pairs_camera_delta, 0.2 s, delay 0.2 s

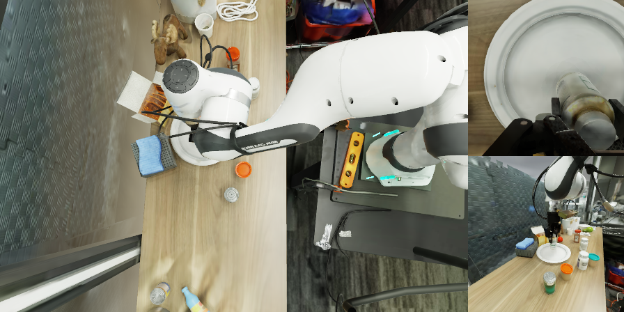R -99 -88 862, 0 17 99, -12 98 -17, 43. Camera 932, -1 -17 -99

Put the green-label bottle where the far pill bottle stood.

position x=+1 y=+47 z=-33 grip=-40
